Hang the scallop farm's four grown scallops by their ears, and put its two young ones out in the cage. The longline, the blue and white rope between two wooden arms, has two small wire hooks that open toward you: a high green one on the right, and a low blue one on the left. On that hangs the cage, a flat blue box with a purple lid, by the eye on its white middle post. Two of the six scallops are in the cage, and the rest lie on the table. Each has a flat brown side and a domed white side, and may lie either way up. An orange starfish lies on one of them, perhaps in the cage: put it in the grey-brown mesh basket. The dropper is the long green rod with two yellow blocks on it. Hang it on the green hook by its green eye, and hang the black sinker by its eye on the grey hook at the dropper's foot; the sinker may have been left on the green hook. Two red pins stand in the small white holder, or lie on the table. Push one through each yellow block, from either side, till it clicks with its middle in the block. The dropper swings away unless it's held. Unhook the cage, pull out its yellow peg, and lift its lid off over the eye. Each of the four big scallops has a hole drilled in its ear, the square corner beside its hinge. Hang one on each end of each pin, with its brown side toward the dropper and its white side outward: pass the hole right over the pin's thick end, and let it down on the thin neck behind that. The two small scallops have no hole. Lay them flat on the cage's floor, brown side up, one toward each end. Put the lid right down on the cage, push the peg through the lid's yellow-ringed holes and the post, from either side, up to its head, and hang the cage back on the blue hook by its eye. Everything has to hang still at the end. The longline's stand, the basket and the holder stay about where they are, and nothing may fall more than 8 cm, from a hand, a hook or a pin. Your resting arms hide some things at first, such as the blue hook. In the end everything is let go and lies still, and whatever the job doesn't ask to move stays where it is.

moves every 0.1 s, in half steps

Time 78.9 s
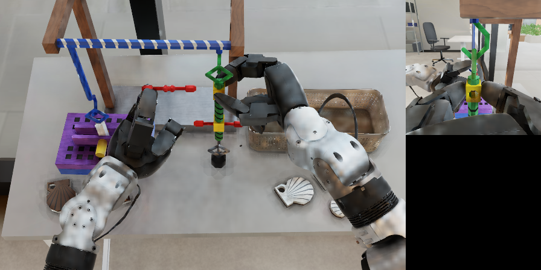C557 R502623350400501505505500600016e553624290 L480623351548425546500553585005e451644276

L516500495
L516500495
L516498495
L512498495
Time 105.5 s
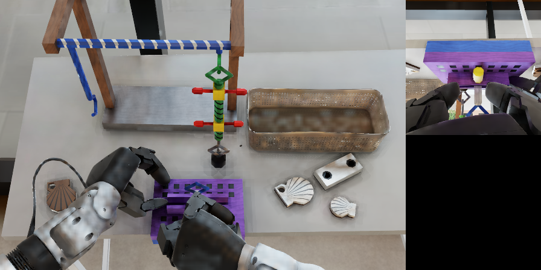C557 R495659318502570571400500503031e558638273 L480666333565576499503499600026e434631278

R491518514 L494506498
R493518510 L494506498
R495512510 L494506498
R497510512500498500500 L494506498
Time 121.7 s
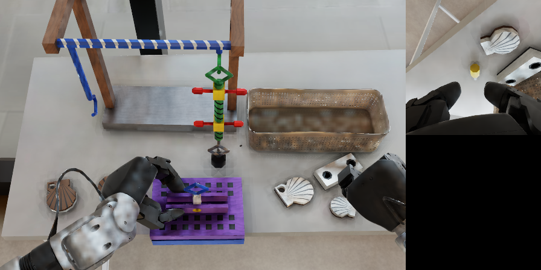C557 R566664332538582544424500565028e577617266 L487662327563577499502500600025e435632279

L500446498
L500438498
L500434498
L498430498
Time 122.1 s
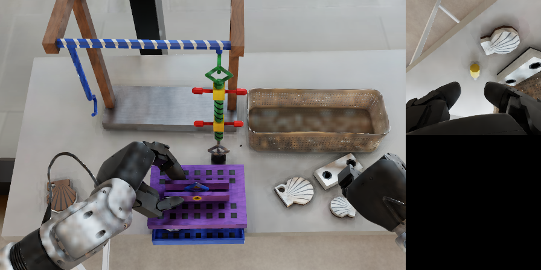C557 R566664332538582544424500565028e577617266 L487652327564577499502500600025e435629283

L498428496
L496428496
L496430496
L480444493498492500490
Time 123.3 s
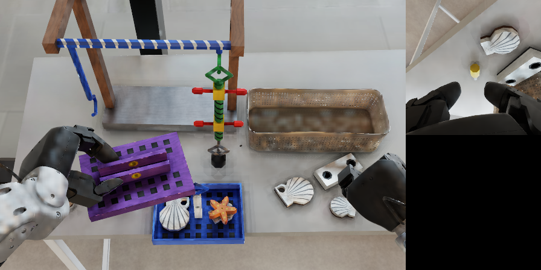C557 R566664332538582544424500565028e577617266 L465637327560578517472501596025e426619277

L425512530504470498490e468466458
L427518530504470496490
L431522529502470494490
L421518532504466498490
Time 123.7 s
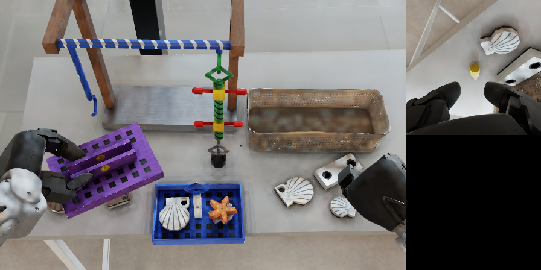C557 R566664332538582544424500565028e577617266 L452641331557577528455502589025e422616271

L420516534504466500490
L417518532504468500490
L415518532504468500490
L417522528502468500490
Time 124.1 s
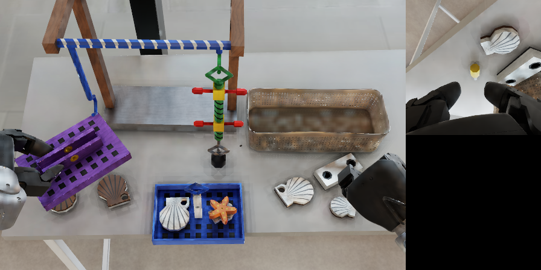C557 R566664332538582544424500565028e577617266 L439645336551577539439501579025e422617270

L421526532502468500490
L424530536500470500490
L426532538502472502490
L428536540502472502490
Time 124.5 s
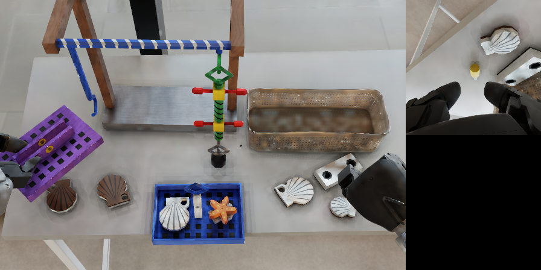C557 R566664332538582544424500565028e577617266 L429650341545576546428501569025e424619272

L432540541500474502490
L434542543500476502490
L438542535500478504490
L447546525498482504490
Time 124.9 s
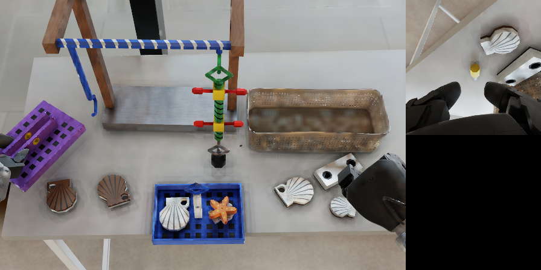C557 R566664332538582544424500565028e577617266 L419658350539576552418502558025e429622280

L455538518500486504490
L469524514500492504490
L474520507500494504490
L482520503
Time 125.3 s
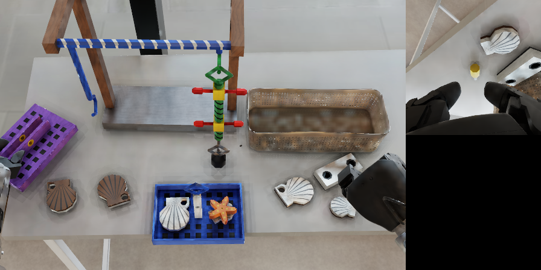C557 R566664332538582544424500565028e577617266 L415664352535576554415501553025e433623284

L490520502
L490514502
L492508504
L492508502
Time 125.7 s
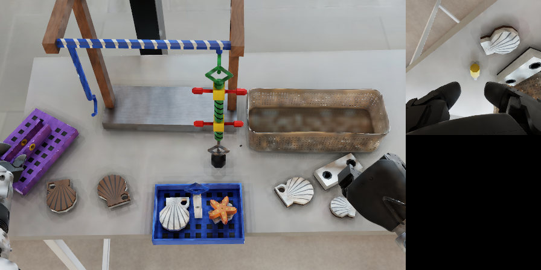C557 R566664332538582544424500565028e577617266 L414667352535576554415502553025e435624286

L492510502
L494510500
L494506500
L494500500
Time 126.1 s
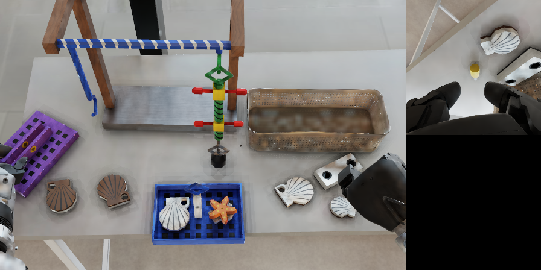C557 R566664332538582544424500565028e577617266 L414669352535576555415501553025e436625287

L494500500
L496500500
hold
hold
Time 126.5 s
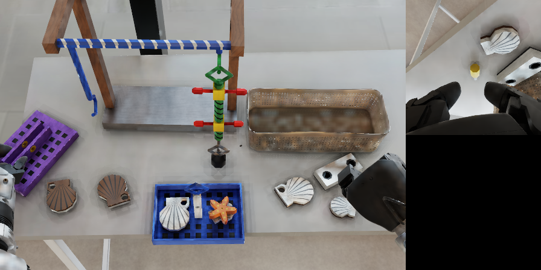C557 R566664332538582544424500565028e577617266 L414669353535576555415501553025e437625287

hold
hold
hold
hold
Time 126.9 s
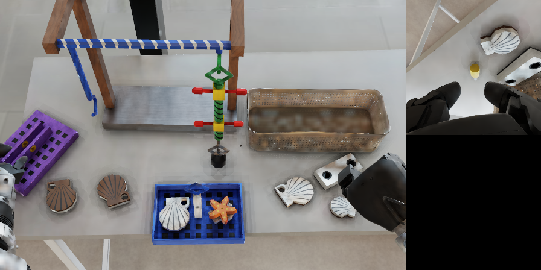C557 R566664332538582544424500565028e577617266 L414669353535576554415500553025e437625287

hold
hold
R500500500500500500523 L498500498500498500523
R500500500500500500523 L498500498500498500523
R500500500500500500519 L498500500500498500520
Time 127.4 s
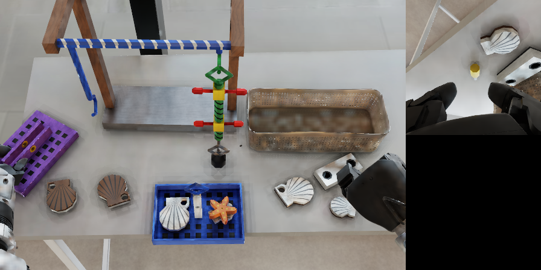C557 R566664332538582544424500565040e577617266 L414669352534577554415500553032e437625287

R500500500500500500512 L500498502502500500513
R500500500500500500509 L500498500502500500510
R500500500500500500507 L504498504502500500508
R500500500500500500506 L502498502502500498507
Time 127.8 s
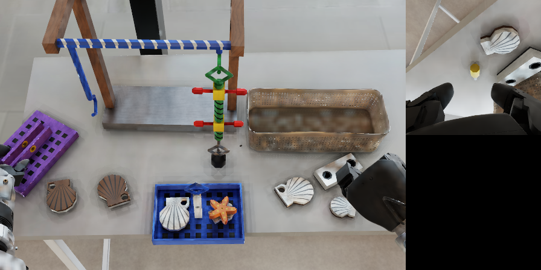C557 R566664332538582544424500565046e577617266 L413669352534577555415500553037e436625287

R500500500500500500505 L500500500500500498506
R500500500500500500505 L502500500500500498505
R472500497495506512505 L500482500500500500505
R444500495489514525505 L502464500500500500505
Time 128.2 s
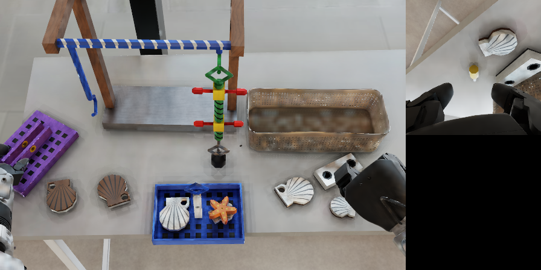C557 R564665332537583541426499567046e577618266 L413667352534577555415500553038e436624286

R420498496488520535500 L502448500500502500505
R416498494486522537500 L506442500500502498505
R420496494488522535500 L508462500500502498505
R422496494488522535500 L508484500500500498505
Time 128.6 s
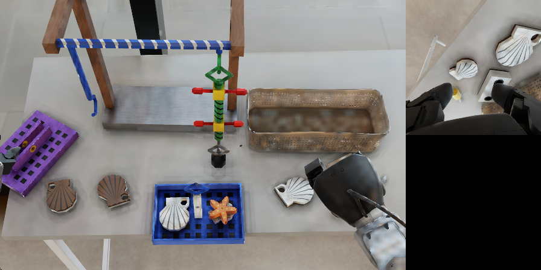C557 R549665330523593530436491576047e574622268 L414659353534576555416500554038e432621284

R422496494488522535500 L504498500500500498505
R420496494486522535500 L498500498500500500505
R420496494486522535500 L500500498500500500505
R418494494488522535500 L498500498500500500505
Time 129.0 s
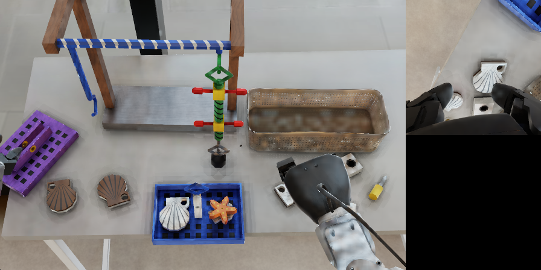C557 R537666329508598520448487584047e570628271 L414659352535576554416500554038e432621284

R422490496488522535500 L498498500500500500505
R428488498490522533500 L498498500500498500505
R436488499492520532500 L498500500500498500505
R444490499492522532500 L498498500500500500505
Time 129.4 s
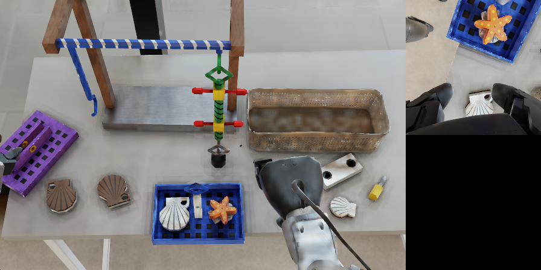C557 R523665328487599511465485593047e560635275 L414659352535576555415500553038e432621284

R450490496490520535500 L500500502500500500505
R456496494488522535500 L502500502500500500505
R458498492488520535500 L502500502500500500505
R456496494488520535500 L502500502500502500505
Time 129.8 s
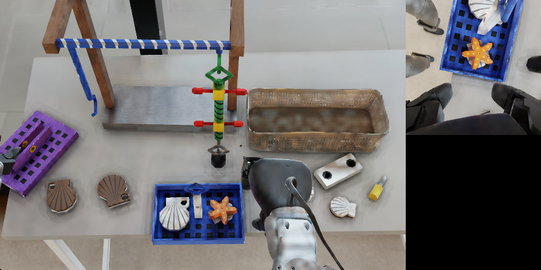C557 R516665327470595507480486597047e554639276 L414659352534576555415500553038e432621284

R456496494488520533500 L502500500500502500505
R454496494488520535500 L502500500500502500505
R470498493491512522500 L500500500500500500505
R476496495493512518500 L500500500500500500505
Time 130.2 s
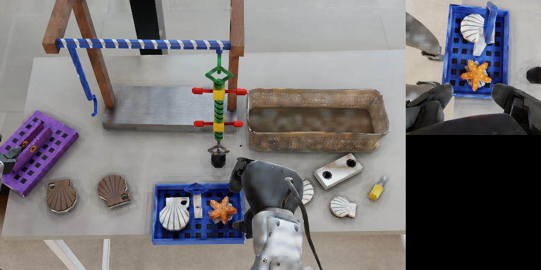C557 R509665326453588504495492600047e547643275 L414659352535576555415501553038e432621284

R472494495495510518500 L500502498500500500505
R466496494495510522500e459518484 L500500500500500500505
R478498497497506514500e471514485 L500500500500500500505
R480492501500504510500 L498500500500500500505
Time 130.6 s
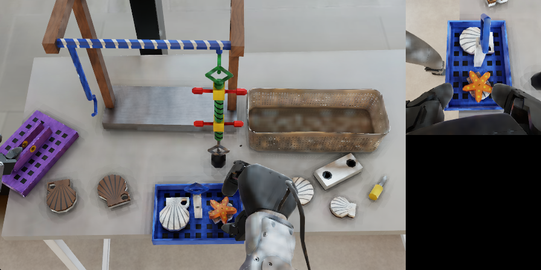C557 R506666325444583503503498600047e542645273 L414659352535576554416501554038e432621284

R480490501500504510500 L500500500500500500505
R474492495499504512500 L498500500500500500505
R474494495499506512500 L500500500500500502505
R474494495499506512500 L500500500500500502505
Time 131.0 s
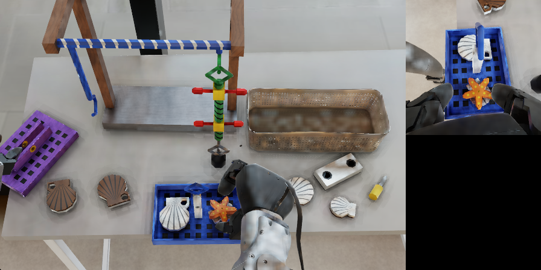C557 R503665325438579505508501600047e539646272 L414659352535576555415500553038e432621284

R478494495500502510500 L500500500500500500505
R484494497 L500500500500500500505
R486494497 L500500500500500500505
R484494495504494502500 L500500500500500500505
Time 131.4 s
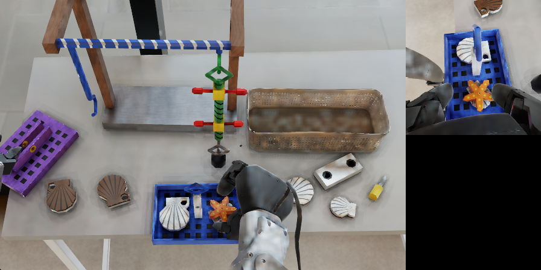C557 R503665325437577506511502599047e537646272 L414659352535576555415500553038e432621284

R484494495504494502500 L500500500500500500505
R484494495502494502500 L500500500500500500505
R488494497 L500500500500500500505
R492496498 L500500500500500500505
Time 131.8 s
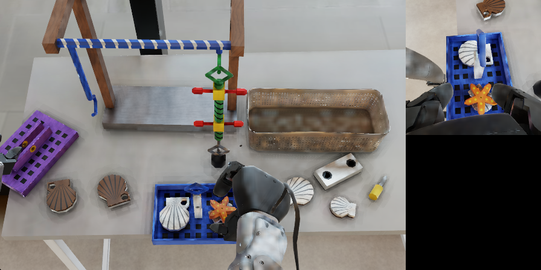C557 R502665325436577505509501600047e537646271 L414659352535576555415500553038e432621284

R494496500 L500500500500500500505
R496496500 L500500500500500500505
L500500500500500500505
L500500500500500500505
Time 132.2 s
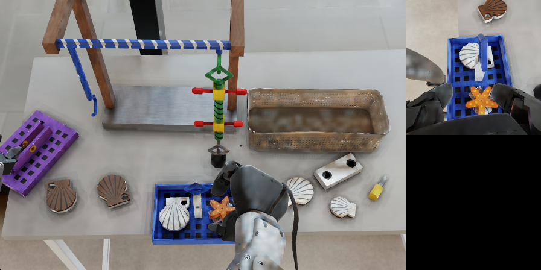C557 R501664325436576505508501600047e537646272 L414659352535576555415500553038e432621284

L500500500500500500505
L500500500500500500505
R500510508 L500500500500500500505
R501518514 L500500500500500500505
R501518514 L500500500500500500505
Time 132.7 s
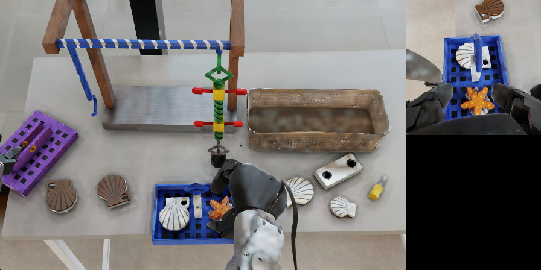C557 R501665326436577505508500600047e536646272 L414659352535576555415500553038e432621284

R502522508 L500500500500500500505
R500520504 L500500500500500500505
R500522504 L500500500500500500505
R500522502 L500500500500500500505
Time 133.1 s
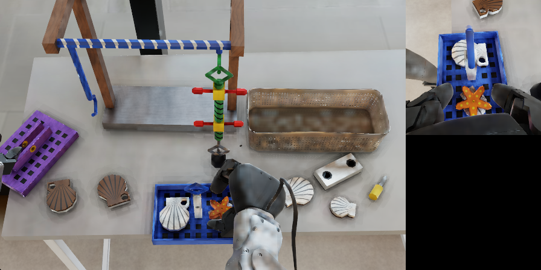C557 R501668328436577505508500600047e535647271 L414659352535576555415500553038e432621284

R502522500 L500500500500500500505
R500520498 L500500500500500500505
R500514496 L500500500500500500505
R500510496 L500500500500500500505
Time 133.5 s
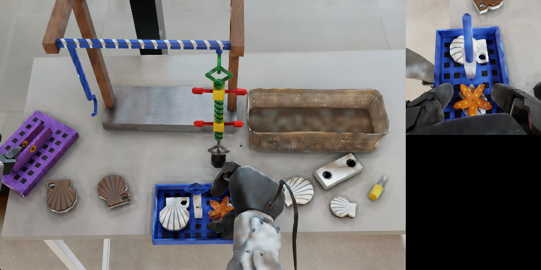C557 R501670328436577505508500600047e535647270 L414659352535576555415500553038e432621284

R500506496 L500500500500500500505
R500506498 L500500500500500500505
R500506498 L500500500500500500505
R500506498 L500500500500500500505
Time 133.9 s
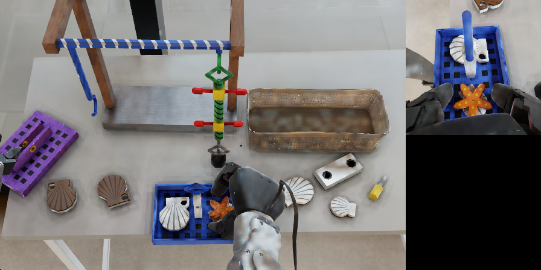C557 R501671328436577505508500600047e535647270 L414659352535576555415500553038e432621284

R500504498 L500500500500500500505
L500500500500500500505
R500500498500500500460 L500500500500500500505
R500500500502500500460 L500500500500500500505
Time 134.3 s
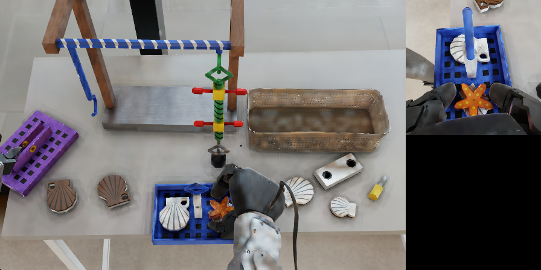C557 R501671327436577505508501600034e535647270 L414659352535576555415500553038e432621284

R500500500502500500461 L500500500500500500505
R500498500502500500477 L500500500500500500505
R500498500500500500477 L500500500500500500505
R500498500500500500477 L500500500500500500505
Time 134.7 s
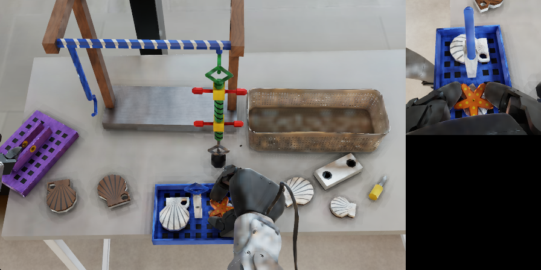C557 R501671327436577505509500600027e535647269 L414659352535576555415500553038e432621284

L500500500500500500505
L500500500500500500505
L500500500500500500505
L500500500500500500505
R502480500 L500500500500500500505
R504460500502498498490 L500500500500500500505
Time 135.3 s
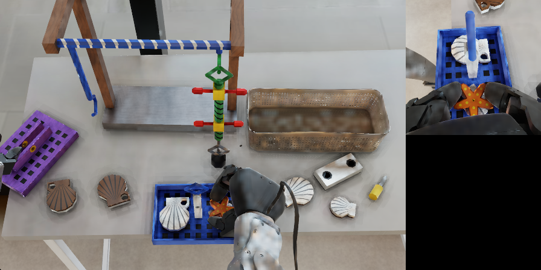C557 R501671327436576505508501600027e535647270 L414659352535576555415500553038e432621284

R512448503503496490490 L500500500500500500505
R520450505503492484490 L500500500500500500505
R532464506505486474490 L500500500500500500505
R542476508507482470490 L500500500500500500505
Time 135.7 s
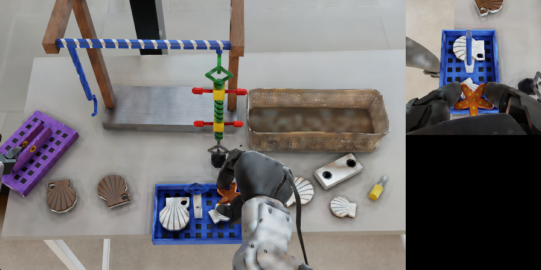C557 R505661329445583503501497600027e542642277 L414659352535576555415500553038e432621284

R545482510508480466490 L500500500500500500505
R545482512510478465490 L500500500500500500505
R547482516510478463490e543474512 L500500500500500500505
R545482516510478463490e540474508 L500500500500500500505
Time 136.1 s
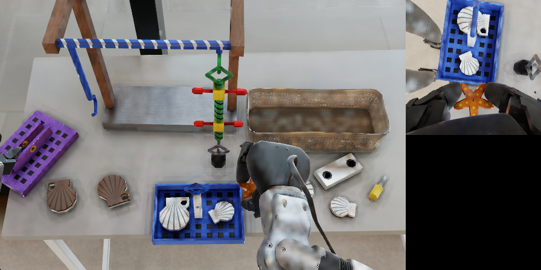C557 R514659330464593501486494599027e551637280 L414659352535576555415500553038e432621284

R549478520512480461490 L500500500500500500505
R553476521514480461490 L500500500500500500505
R549478520512478463490 L500500500500500500505
R549478520512478463490 L500500500500500500505
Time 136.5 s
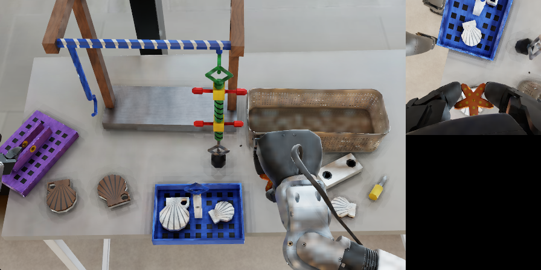C557 R522656333487599503471493595027e558631281 L414659352535576555415500553038e432621284

R549476520512478463490 L500500500500500500505
R549476520512478463490 L500500500500500500505
R547478526514480463490 L500500500500500500505
R542480530514478465490 L500500500500500500505
